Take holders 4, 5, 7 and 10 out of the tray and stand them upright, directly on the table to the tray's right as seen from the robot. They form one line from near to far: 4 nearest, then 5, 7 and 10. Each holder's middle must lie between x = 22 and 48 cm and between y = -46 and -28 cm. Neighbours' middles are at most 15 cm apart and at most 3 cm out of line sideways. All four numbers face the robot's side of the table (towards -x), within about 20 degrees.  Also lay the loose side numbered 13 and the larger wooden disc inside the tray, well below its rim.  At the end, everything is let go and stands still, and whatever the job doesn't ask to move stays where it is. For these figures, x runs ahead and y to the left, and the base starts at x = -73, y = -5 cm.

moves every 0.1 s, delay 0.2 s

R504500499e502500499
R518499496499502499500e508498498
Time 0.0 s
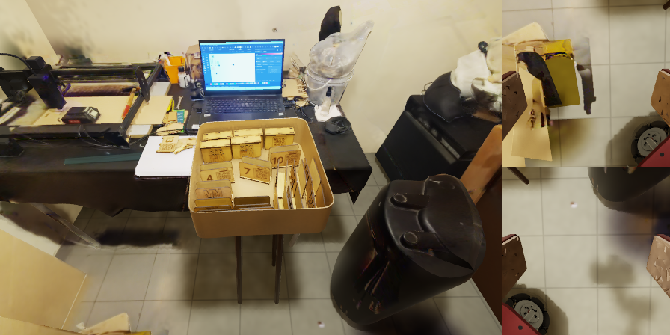C546 R600720268498594534600502499074e606628175 L398719266500594534600501498074e392627173 E500546

R533497492499503498500e516496495
R549495488498504496500e523493492
R562491485498504495500e530490490
R573484484498504495500e537486488
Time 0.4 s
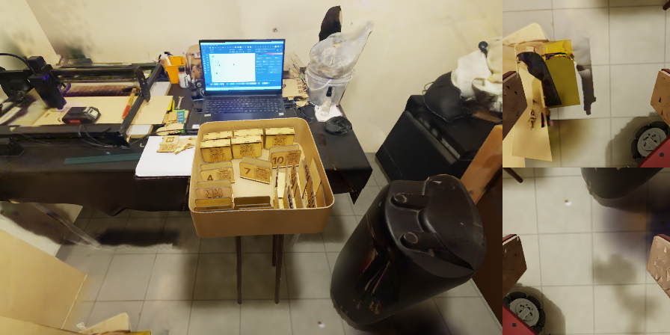C546 R612719265502595533600499496074e612626173 L398719266500594534600501498074e392627173 E500546

R583476482498505494500e543481488
R588467483499505493500e547476487
R591457486499503492500e550470488
R591445491500502491500e553464490
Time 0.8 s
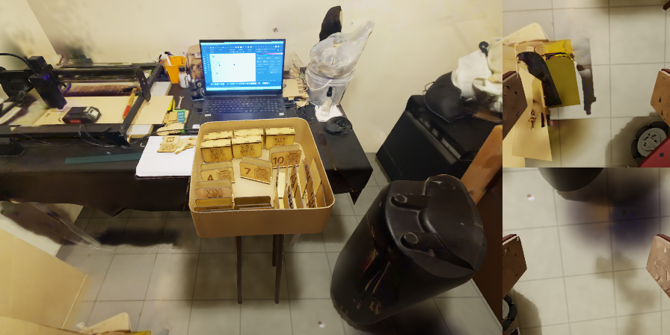C546 R646709258511595530599491490074e629618168 L398719266500594534600501498074e392627173 E500546

R587433497501500491500e554457492
R580423504501497491500e554450497
R568414513502495491500e552444502
R554407522502492491500e549439508
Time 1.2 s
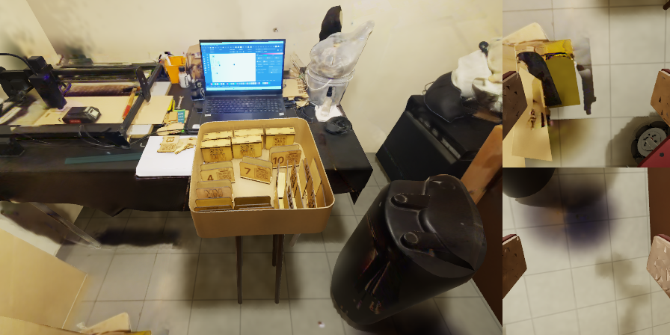C546 R686677257524592531597478491074e654597166 L398719266500594534600501498074e392627173 E500546

R537403531501489491500e545435516
R517403539501486492500e540431523
R496407545500483492500e533429530
R476413548498480493500e526430539
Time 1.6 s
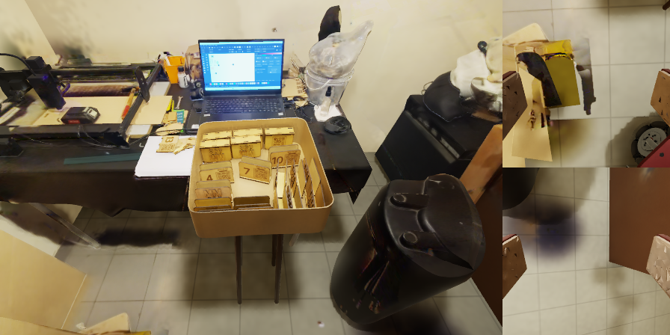C546 R698636271528588538594466509074e672569174 L398719266500594534600501498074e392627173 E500546

R457421549496478494500e518432545
R439433546495476495500e510436551
R425445540493474497500e502442554
R415458531491473497500e494446557
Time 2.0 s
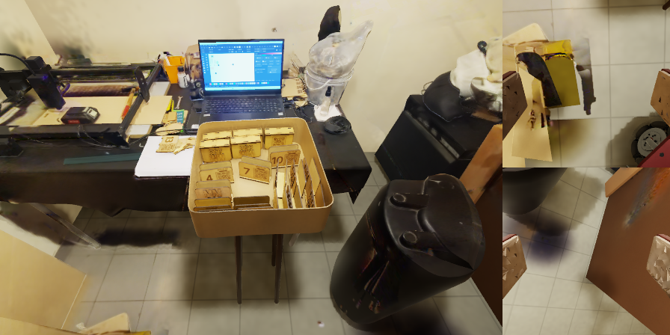C546 R681606289522588542584461537074e679545190 L398719266499594534600501498074e392627173 E500546

R408469521490473497500e487452559
R406480510489473498500e482460559
R408488499488473499500e477467557
R412494489487474499500e473473555
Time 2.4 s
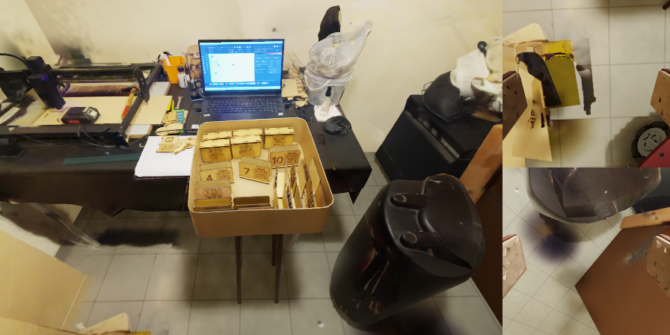C546 R637592298507594532556469577074e673523217 L398719266499594534600501498074e392627173 E500546

R419498481487475498500e471479552
R428501475488477498500e470485547
R437502472488480499500e471489540
R448502471489482499500e473493535
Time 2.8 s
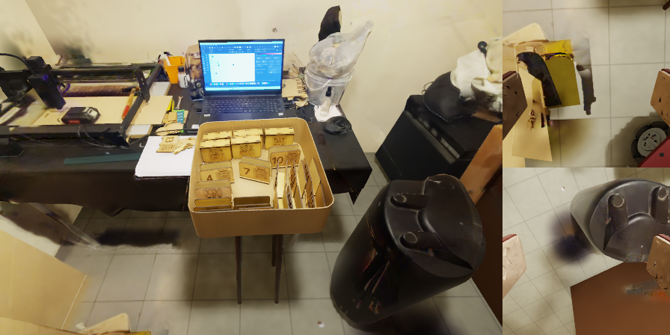C546 R607591290501599517527484595074e664514236 L398719266499594534600501498074e392627173 E500546

R458502473491485499500e476496528
R468502478493488500500e480497522
R478501484495491500500e486499515
R488500491497495499500e491499509
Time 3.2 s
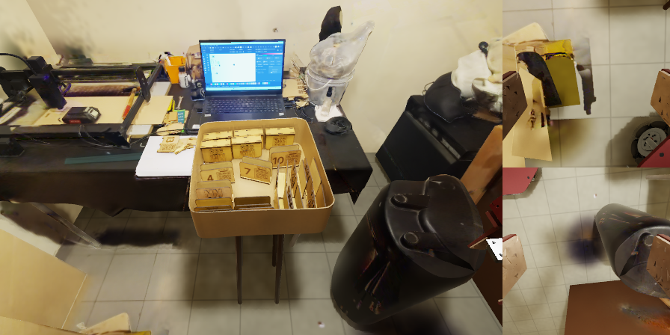C546 R588592279499600502505498600074e654511248 L398719266499594534600501498074e392627173 E500546

R496499497e496499503
hold
hold
hold
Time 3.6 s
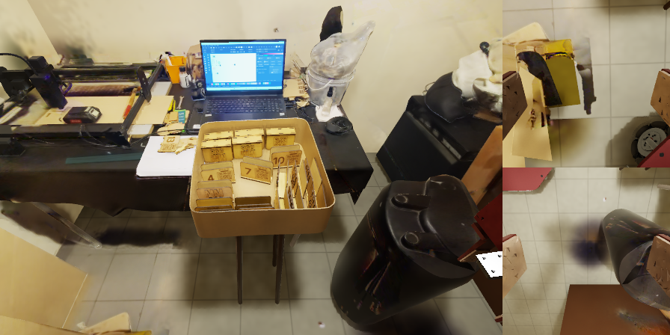C546 R585592276500600499500501600074e651511251 L398719266500594534600501498074e392627174 E500546

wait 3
L501497505500499499500e499501503
L505490518502498497500e496503512
L511479537503496495500e492504523
L516467552504495492500e488505536
L521455563505495490500e484504545
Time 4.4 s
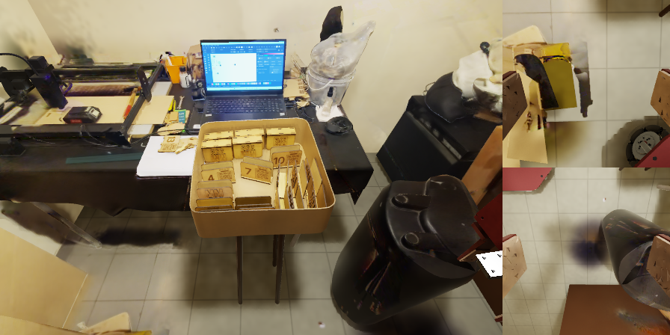C546 R585592276500600499500501600074e651511251 L400715273502594535600497502074e390628180 E500546

L525444567504494488500e482501555
L529433566503495488500e480496562
L531425561502497488500e478489566
L532419551500499489500e476481568
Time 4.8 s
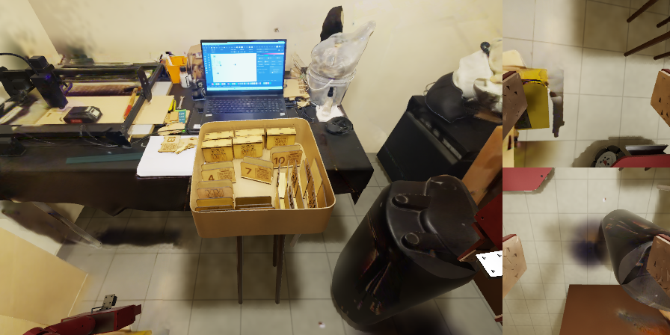C546 R585592276500600499500501600074e651511251 L414687304517589541596476511074e382626205 E500546

L529417538499500492500e476473568
L523418525497501495500e476466566
L515421512495502498500e476458562
L506427501494502502500e476452556
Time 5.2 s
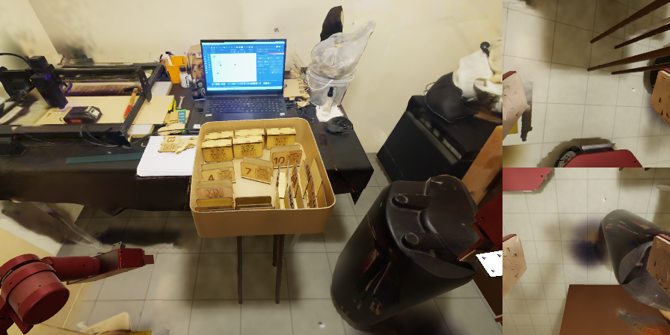C546 R585592276500600499500501600074e651511251 L426652317528589537593466513074e372614232 E500546

L497435491494501506500e478449548
L487442485494500509500e479447539
L479450481494498511500e481447532
L474456479495497512500e483450524
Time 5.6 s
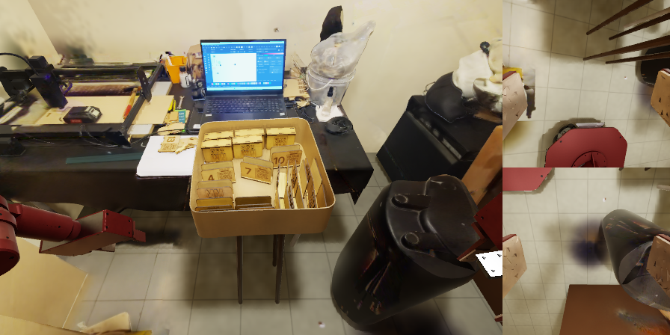C546 R585592276500600499500501600074e651511251 L424628313521594528595474515074e363597250 E500546

L472462480496496512500e485455517
L472469482497496511500e487461512
L475475484497497510500e490468507
L481482488498497507500e493477505
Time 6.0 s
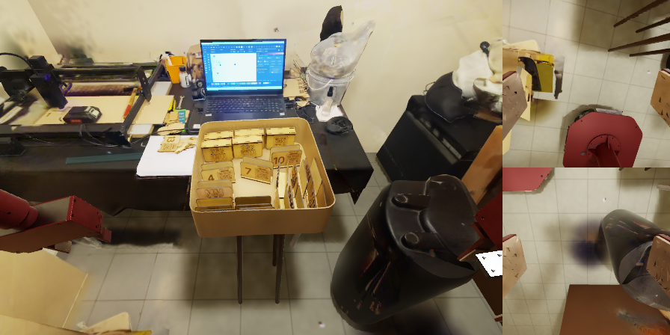C546 R585592276500600499500501600074e651511251 L413612304503597522597492522074e357578259 E500546

L489489494499498504500e496487502
L495496498e499495501
hold
hold
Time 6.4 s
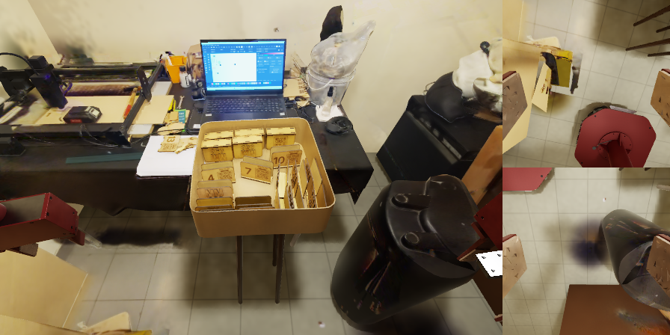C546 R585592276500600499500501600074e651511251 L407607300495598520597500525074e355570261 E500546

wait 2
B505500500
B510500499
B514501499
B518501500
B519501500
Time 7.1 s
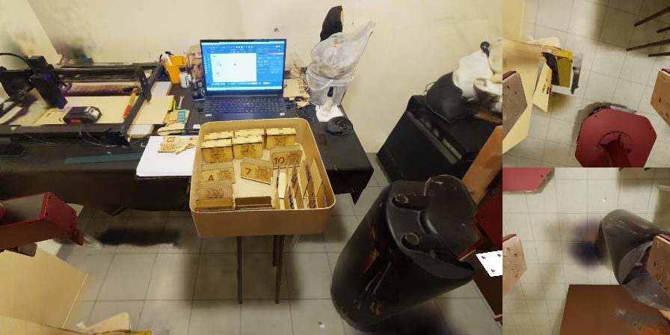C546 R585592277500600499500501600074e651511253 L407607302495598520597500525074e354570263 E500546

B519501499
B519501499
B519501499
B519501500
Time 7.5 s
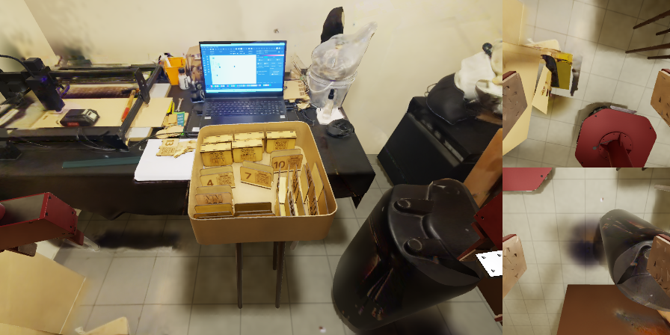C546 R585594281500600499499501600074e651513257 L407609304495598520597500526074e354572264 E500546

B519502500
B519502499
B519502499
B519502500
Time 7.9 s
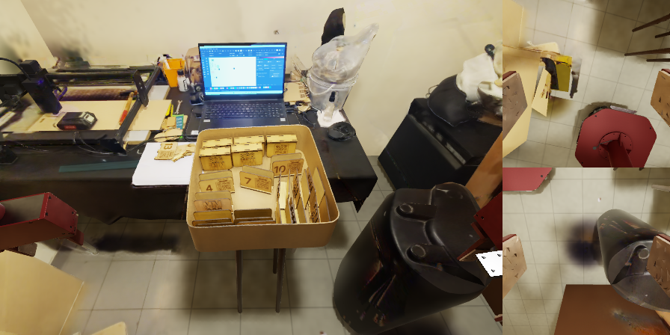C546 R585594281500600499499501600074e651513257 L407609303495598520596500527074e354572263 E500546

B519501500
B519501499
B519501499
B519501500
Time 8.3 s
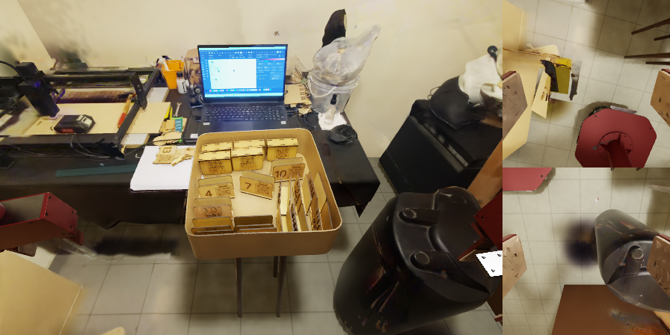C546 R587595287500600499498501600074e653514264 L409610308494598520596500528074e357573267 E500546

B519502500
B519502500
B519502499
B519501499
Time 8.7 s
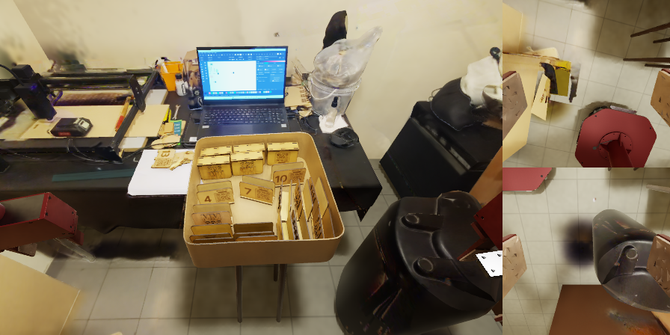C545 R583594279500600499500501600074e649513254 L405608303495598520597500526074e353572263 E500546

B519501500
B519501499
B519501499
B519502500
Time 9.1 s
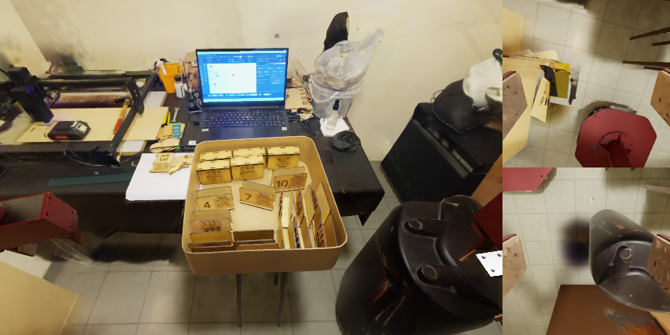C545 R583594282500600499500501600074e649513258 L405608306495598520597500526074e353572267 E500546

B519502500
B519502499
B519501499
B519501500
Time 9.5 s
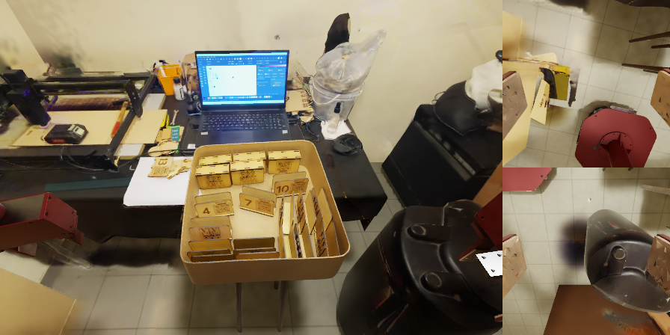C545 R584596275500600499501501600074e649515250 L406611302495598520597500525074e353574263 E500546

B519501500
B519501499
B519502499
B519502500
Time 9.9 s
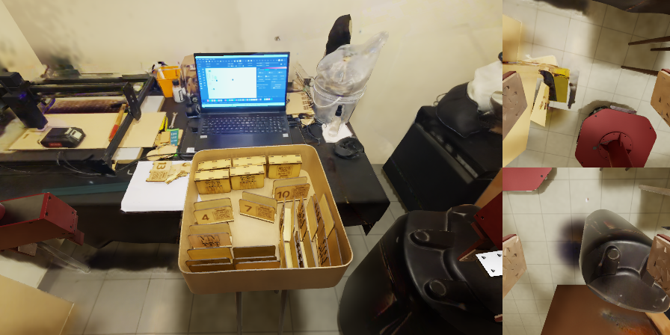C546 R588596282500600499499501600074e654515259 L409610305495598520596500527074e357574265 E500546

B519502499
B519501499
B519501500
B519501500
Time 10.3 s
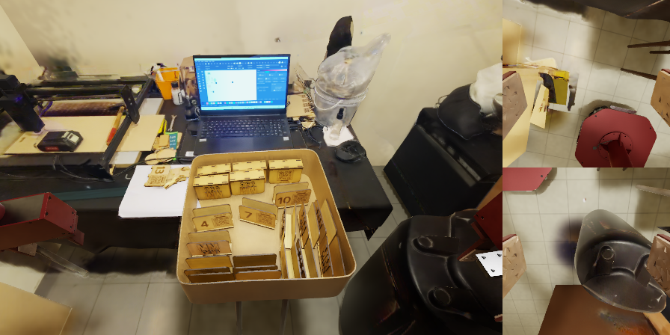C546 R585594280500600499500501600074e651513256 L408609305495598520597500525074e355572265 E500546

B519501499
B519502499
B519502499
B519502500
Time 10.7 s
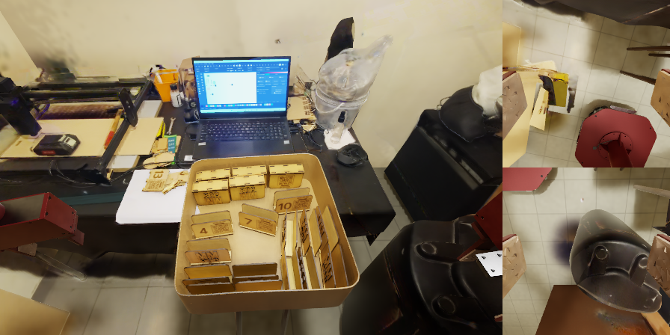C546 R586591280500600499499501600074e651510256 L408605303495598520597500526074e355569263 E500546

B519501500
B519501500
B519501499
B519501499
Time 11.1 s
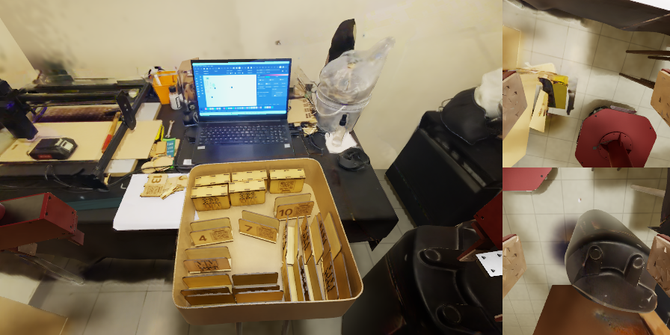C546 R589596282500600499499501600074e655515258 L411611304495598520596500527074e359574264 E500546

B519502499
B519502500
B519502500
B519502499
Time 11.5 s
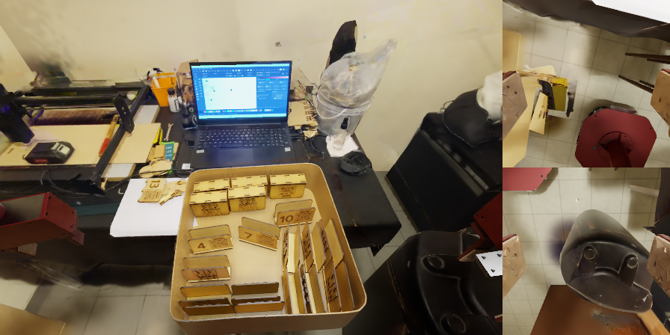C545 R587593282500600499500501600074e653512258 L409607307495598520597500526074e356571267 E500546

B519501499
B519501500
B519501500
B519501499
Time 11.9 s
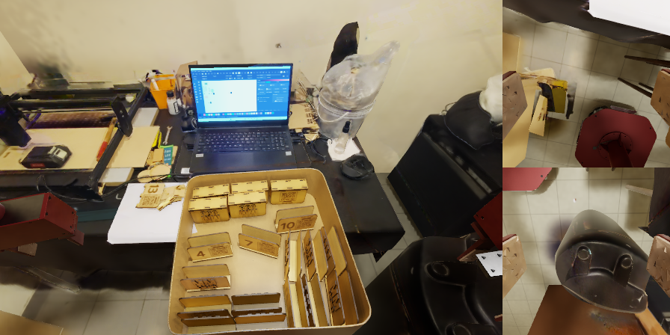C546 R586593280500600499500501600074e652511255 L408607304495598520597500526074e355570264 E500546

B519502499
B519502500
B519502500
B519501499
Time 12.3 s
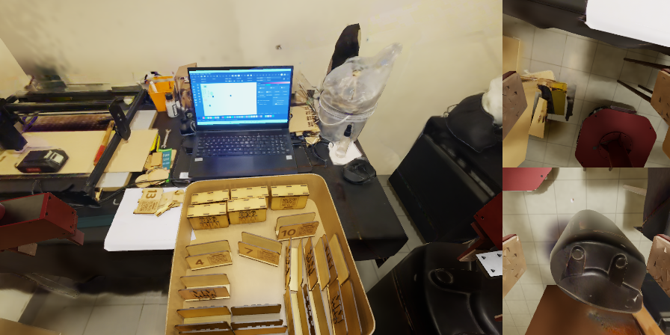C545 R585592280500600499500501600074e651511256 L407607304495598520597500526074e355570264 E500546

B519501499
B519501500
B519501499
B519502499
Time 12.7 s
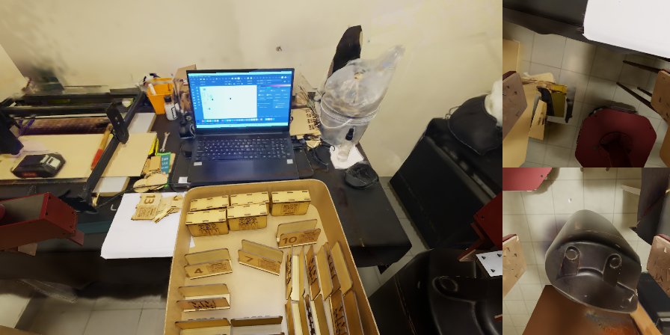C546 R590593285500600499499501600074e656512261 L412608307495598520596500527074e360571267 E500546

B519502500
B519502500
B519501499
B519501499
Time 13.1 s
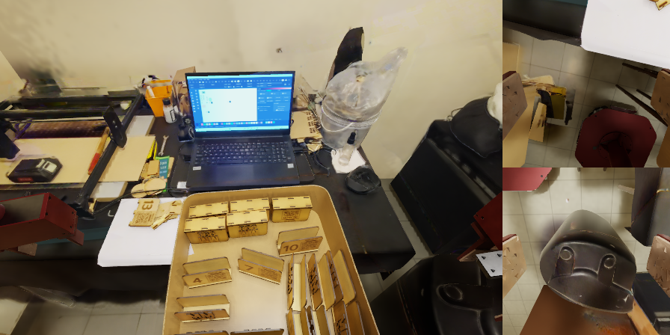C546 R587594280500600499499501600074e652513256 L408609304495598520597500526074e356572264 E500546

B519501500
B519501500
B519502499
B519502499
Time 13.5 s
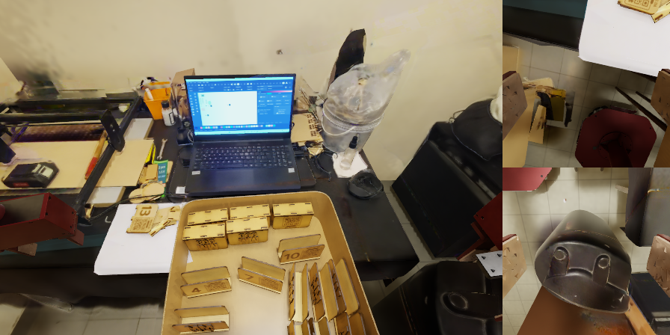C546 R586593279500600499500501600074e652512255 L408607304495598520597500526074e355571264 E500546

B519502500
B519501500
B519501499
B519501499
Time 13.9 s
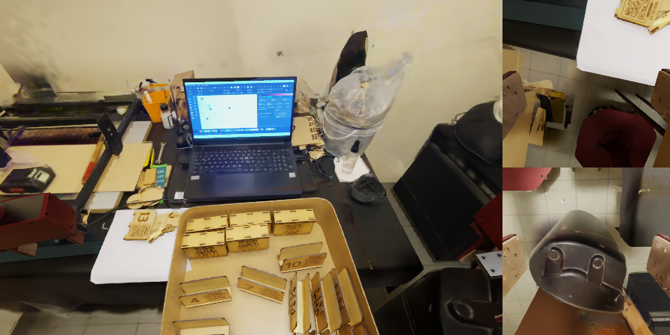C546 R585598280500600499499501600074e651517256 L407613303495598520596500526074e355576263 E500546

B519501500
B519502500
B519502500
B519502499
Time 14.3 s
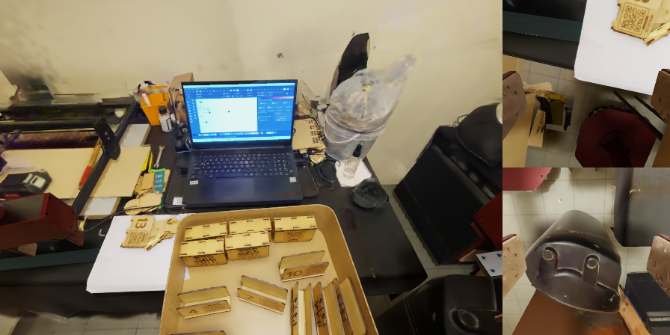C546 R587596280500600499499501600074e653515256 L409611302495598520596500527074e356574262 E500546

B519501499
B519501499
B519501499
B519501500
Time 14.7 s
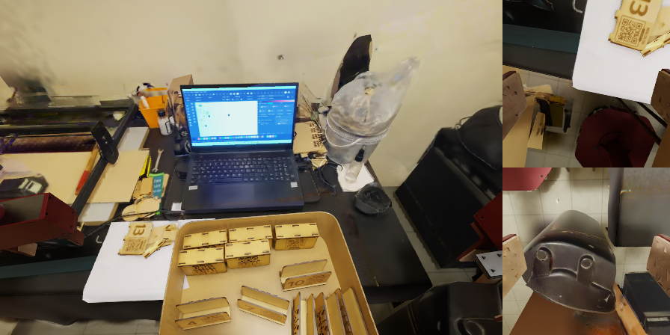C546 R586594278500600499501501600074e651513252 L408609305495598520597500524074e355572266 E500546

B519502500
B519502500
B514501500
B509501499
